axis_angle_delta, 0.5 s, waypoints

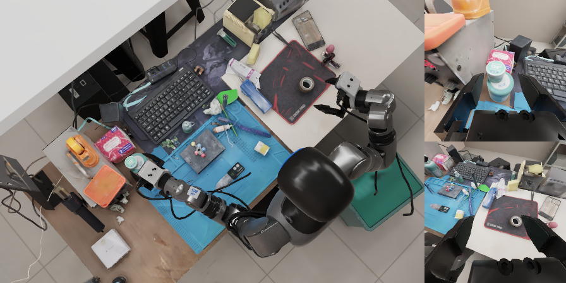R 161 -278 202, 75 31 -59, 34 -94 -5, 82. L 390 251 111, 91 22 -36, 24 -97 1, 60. Camera 122 203 1201, 15 -15 -98, -68 -73 0

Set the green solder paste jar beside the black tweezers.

right position: 0.0 0.0 0.0
left position: 2.0 1.1 -0.8; rotation: 0.58 0.17 0.79 1.6; gripper: 5.9
